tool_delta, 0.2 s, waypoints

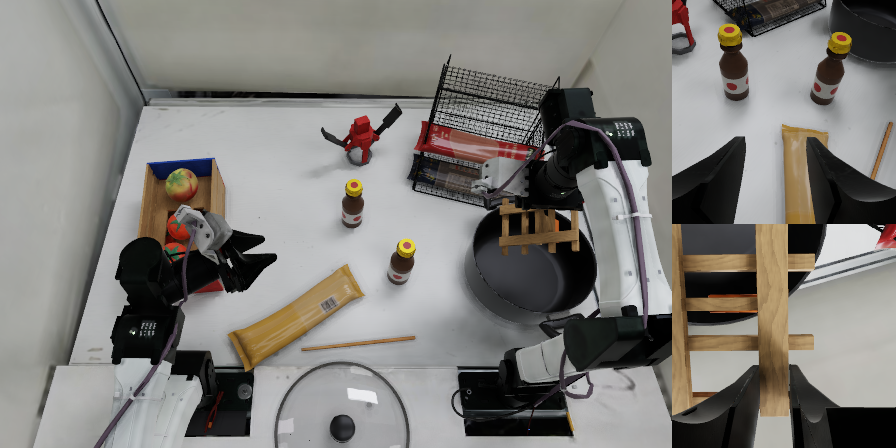R 392 674 427, 13 96 26, 10 -27 96, 18. L -121 700 347, 82 8 57, 58 -9 -81, 40. Camera 951, 1 87 49, 100 -1 0

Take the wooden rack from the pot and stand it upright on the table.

R532496493489516527482 L513510517487523506499
